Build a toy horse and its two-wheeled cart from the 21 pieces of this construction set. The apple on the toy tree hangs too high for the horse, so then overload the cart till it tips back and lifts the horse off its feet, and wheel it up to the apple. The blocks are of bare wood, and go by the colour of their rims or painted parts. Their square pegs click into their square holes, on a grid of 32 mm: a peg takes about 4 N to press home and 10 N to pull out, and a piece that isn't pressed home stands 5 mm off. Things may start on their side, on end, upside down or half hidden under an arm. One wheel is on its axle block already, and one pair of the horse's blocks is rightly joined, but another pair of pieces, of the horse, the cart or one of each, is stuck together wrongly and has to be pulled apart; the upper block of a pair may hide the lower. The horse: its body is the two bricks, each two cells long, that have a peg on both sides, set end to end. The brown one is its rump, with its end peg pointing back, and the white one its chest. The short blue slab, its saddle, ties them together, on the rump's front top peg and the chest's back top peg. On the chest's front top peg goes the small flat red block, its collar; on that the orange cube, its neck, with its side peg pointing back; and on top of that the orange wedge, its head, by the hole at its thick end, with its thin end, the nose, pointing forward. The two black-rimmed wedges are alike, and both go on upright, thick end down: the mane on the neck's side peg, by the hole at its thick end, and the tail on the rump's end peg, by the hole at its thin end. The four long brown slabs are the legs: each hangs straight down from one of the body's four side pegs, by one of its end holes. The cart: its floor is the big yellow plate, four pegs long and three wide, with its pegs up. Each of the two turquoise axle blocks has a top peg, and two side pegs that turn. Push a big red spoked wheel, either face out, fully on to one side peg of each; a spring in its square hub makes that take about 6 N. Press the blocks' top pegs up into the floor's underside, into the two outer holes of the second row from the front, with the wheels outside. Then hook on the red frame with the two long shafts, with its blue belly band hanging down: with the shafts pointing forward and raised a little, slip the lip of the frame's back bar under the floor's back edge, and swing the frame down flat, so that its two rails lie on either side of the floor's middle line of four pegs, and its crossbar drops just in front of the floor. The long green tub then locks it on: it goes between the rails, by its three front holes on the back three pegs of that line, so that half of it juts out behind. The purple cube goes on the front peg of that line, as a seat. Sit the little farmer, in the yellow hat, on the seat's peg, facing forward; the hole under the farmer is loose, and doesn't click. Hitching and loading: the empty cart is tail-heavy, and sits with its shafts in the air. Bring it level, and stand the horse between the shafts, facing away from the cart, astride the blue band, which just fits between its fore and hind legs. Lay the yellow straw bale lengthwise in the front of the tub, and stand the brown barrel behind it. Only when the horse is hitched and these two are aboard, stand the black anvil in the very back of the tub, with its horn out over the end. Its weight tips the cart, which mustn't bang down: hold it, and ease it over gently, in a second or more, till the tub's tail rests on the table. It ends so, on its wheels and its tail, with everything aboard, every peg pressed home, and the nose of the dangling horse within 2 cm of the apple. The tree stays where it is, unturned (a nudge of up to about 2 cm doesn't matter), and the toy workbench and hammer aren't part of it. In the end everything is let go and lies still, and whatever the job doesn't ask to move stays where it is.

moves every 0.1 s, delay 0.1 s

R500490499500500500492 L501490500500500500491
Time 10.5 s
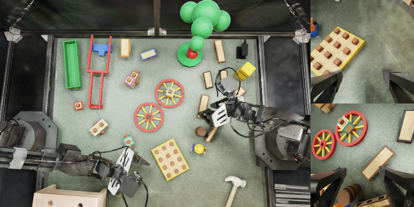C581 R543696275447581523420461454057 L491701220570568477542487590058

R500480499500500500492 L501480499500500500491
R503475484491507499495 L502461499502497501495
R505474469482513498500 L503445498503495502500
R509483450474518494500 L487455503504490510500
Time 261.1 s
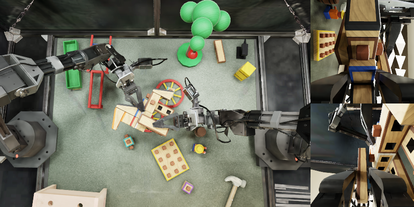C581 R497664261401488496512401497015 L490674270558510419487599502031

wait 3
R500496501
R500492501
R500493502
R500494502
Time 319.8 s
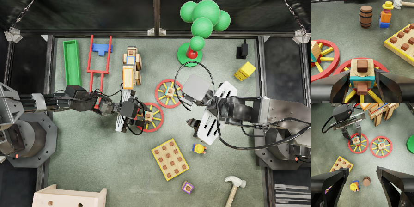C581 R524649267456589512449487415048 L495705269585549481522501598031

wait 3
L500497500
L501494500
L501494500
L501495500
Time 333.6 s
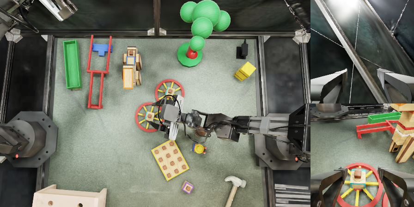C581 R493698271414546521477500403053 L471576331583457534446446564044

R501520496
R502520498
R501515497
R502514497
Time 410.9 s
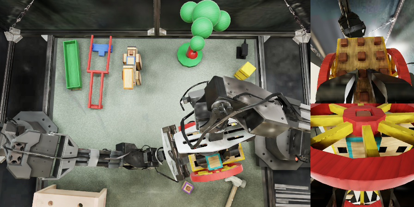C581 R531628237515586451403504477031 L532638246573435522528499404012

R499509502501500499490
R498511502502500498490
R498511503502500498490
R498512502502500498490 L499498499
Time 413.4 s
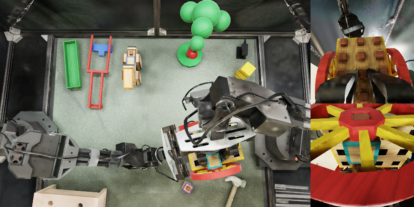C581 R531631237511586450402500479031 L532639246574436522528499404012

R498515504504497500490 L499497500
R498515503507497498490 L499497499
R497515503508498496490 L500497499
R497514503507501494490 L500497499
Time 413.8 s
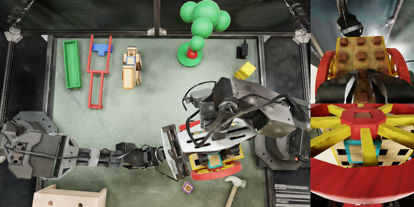C581 R532631237510588453403499476031 L532639247574436523529499404012

R496514504505504493490 L500497499
R496514505503504491490 L500498499
R497514505502503489490 L500498500
R497514505500500490490 L500498500
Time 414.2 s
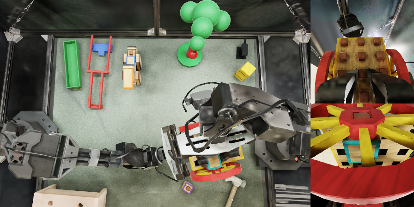C581 R531632236512588455402502479031 L532639247574436522528499404012

R498514505497497491490 L499498500
R498514505499499495490
R498514505501501499490 L499498500
R497513505
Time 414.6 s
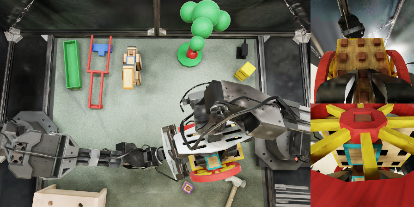C581 R531632236514587453403503477031 L532639247574436522528499404012

R497514506502501498490 L499498499
R497514506502501496490 L500498500
R497513506502501496490 L500498500
R497514506502501496490
R497514505502501496490 L500498500
R497514506502501496490 L500498500
R497514506502501496490
R497514505502501496490
R497514505502501496490
R497514506502501496490
R497514505502501496490
R497514506502501496490
R497514506502501496490
R497514506502501496490
R497515506502501496490
R497514506502501496490
R497514506502501496490
R497511505502501496490
R497508505501501496490
R498506505501500496490
R498506505501500497490
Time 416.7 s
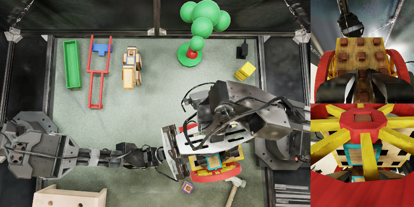C581 R531631236512587453403502478031 L532639247573436522528499404012

R498506505501500497490
R498507505501501496490
R498506504501500496490 L500502500
R498506504501500496490 L500503500
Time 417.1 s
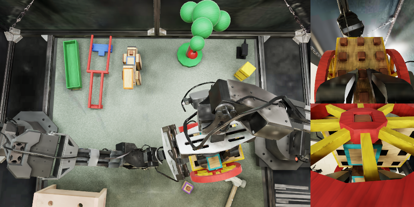C581 R531630236512587452403501478031 L531638247573435522528499404012

R498506504501500496490 L501504500
R498506504501500497490 L501504499
R498506504501501497490 L501505500
R499505504501501497490 L501505500
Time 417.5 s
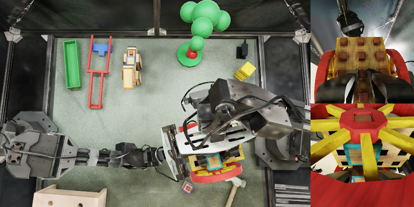C581 R531630236512587452403501478031 L531637247573435522528499404012

R499504504501500497490 L501505500
R499504503501500497490 L501505499
R499504504501500497490 L501506499
R499503504501500497490 L501506500
R499502504501500497490 L501507500
R499502503 L501507500
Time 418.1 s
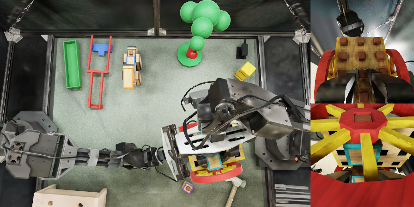C581 R531629236513587452403502477031 L531637247572435522528499404012

R499503503 L501507500
R500503503 L501508499
R499504503 L501508500
R500504503 L501508499
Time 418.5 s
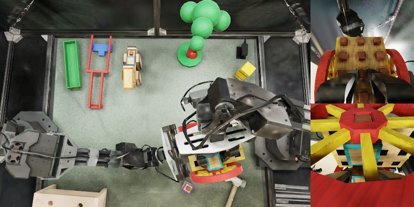C581 R531629236513587452403502477031 L531636247572434522528498404012

R499504503 L501508500
R500504503 L501508500
R500504503 L501508499
R500504503 L501507499
R500502503 L501507499
R500501503 L501506499
R500500503 L501507499
R500499502 L501507499
R500498502 L501507498
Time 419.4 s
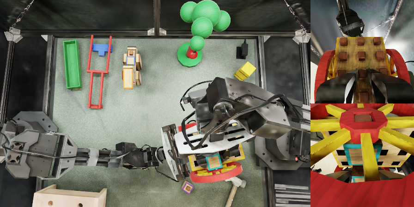C581 R531629237514587453403503477031 L531636247572434523529498404012

R501498502 L502507499
R501497501500500500490 L502508499
R500500500 L502508499
R500500500 L502508499
L502508498
L502508499
R500500500 L502508499
R500498500 L502507499
R500497500 L502508499
R500497500 L501507499
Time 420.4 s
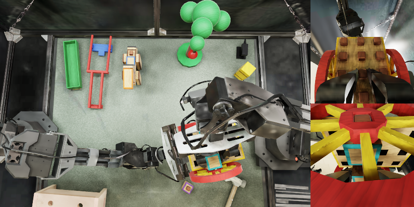C581 R531628237514587453403503477031 L531636247572434523529498404012

R500495500 L502507499
R500495499 L502507499
R500494499 L501507499
R500500500 L502508499
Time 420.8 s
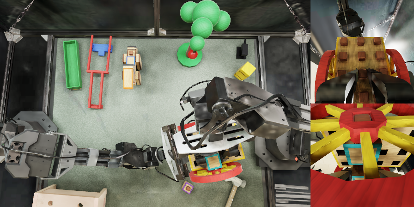C581 R531628237514587453403504478031 L531635247572434523528498404012

R500500500 L502508499
L502509499
L502508499
R500499500 L502509498
R500498500 L502507499
R500497499 L502508499
R500496500 L502508499
R500500500 L502507499
L502506499
L502507499
L502507499
R500499500500500500515 L501507499
R499499500500500500515 L501506499
R500499500500500500513 L501506499
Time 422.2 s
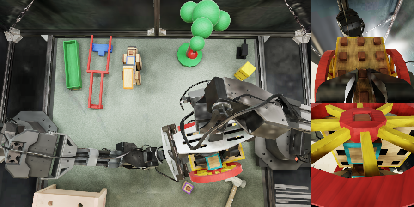C581 R531628237515587453403504478037 L531637246573435522528499404012

L499497505
L499494511
L499494511
L499495509
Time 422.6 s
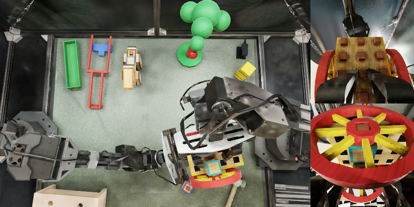C581 R531628237515587453403504477045 L532639244574436520526500403012

L499494509
L499494505
L499496501
L499496499
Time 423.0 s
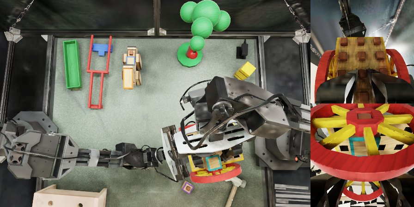C581 R531628237515587453403504477045 L532639246574436522528499404012

L500495499
L500496499
L499495499
L500496499
L500496499
L499497499
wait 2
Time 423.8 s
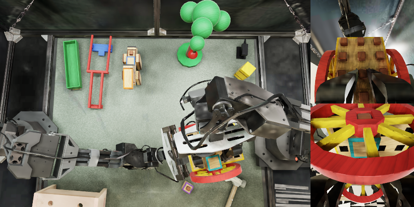C581 R531628237514587453403504477045 L531638246573435522528499404012

hold
hold
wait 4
R499494502
R499486504
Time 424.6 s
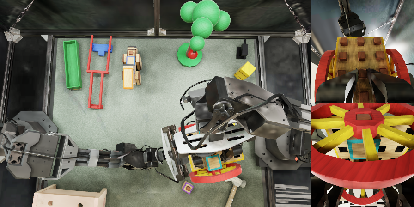C581 R531627237514587453403504477045 L531638246573435522528499404012

R498478505499501502500
R498474507499503503500
R497468514497507509500
R496464520496509513500
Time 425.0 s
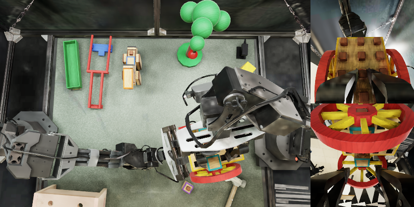C581 R531619238510587452402500479045 L531638246573435522528499404012

R495458535495515520500
R497452546496520525500
R500458558499524523500
R502467564502524519500
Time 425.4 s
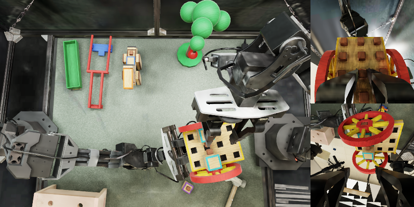C581 R530604254477583450403475503045 L531638246573435522528499404012

R506488566505522507500 L502491503504496505490
R508505567506520497500 L504482506507493510490
R508526556504515488500 L506482510514489518490
R506541545502510483500 L508487514519485524490
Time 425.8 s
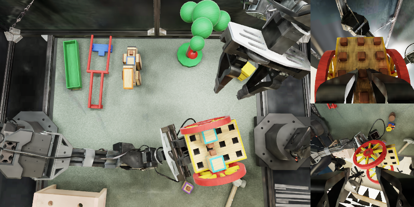C581 R533603277464586463407472525045 L532633246578441522535511407012

R503541527500505486500 L509499517523484529490
R500537514499502490500 L508507518524485531490
R499523506499501495500 L507515515526488531490
R500512503499500497500 L506519513527491532490
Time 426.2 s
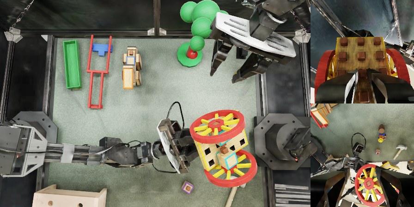C581 R533614284474590464406484529045 L535632251590464523540552425012

R500506501 L504524511528494531490
R500504501 L502528509529496532490
R500504501 L499530507530499531490
R500504501 L498532504530502531490
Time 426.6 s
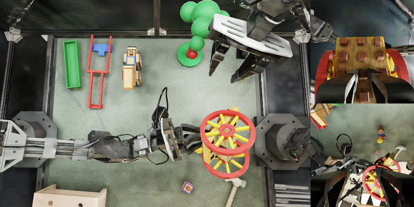C581 R534614284474590464405484529045 L536640253598491520517587454012

R499504501 L496532501530506530490
R499503501 L494534501530509529490
R500502501 L492534499530513528490
L491533498530515526490
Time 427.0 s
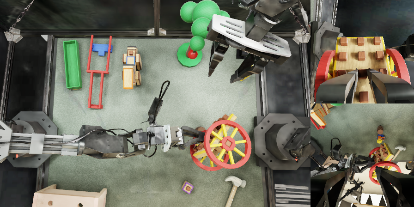C581 R534615284475590464405485528045 L534651251597519512481598492012

L489530495529518525490
L489526493528521523490
L494514496517514514490
L500504502508506505490
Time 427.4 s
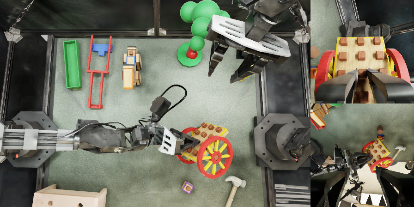C581 R534615284475590464405486528045 L529661248590543501459586530012

L503499504503501501490
L504498505
L504498505
L504498505
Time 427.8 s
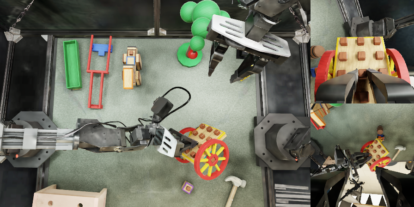C581 R534615284475590464405485528045 L529661248590544500459585532012

L503500505
L502500502
L501502500
L501503500
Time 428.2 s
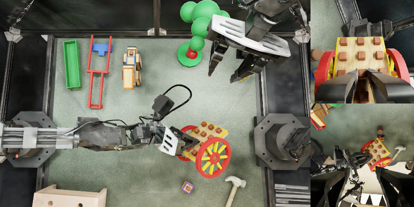C581 R534615284475590464405485529045 L530660249590543501459585533012

L501503499
L500504499
L501503499
L500503499
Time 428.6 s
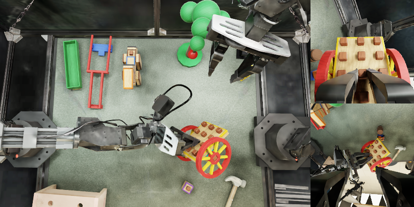C581 R534615284475590464405485529045 L530660249590543501459585532012

L500502499
hold
L494509494509511507490
L488518489519521514490
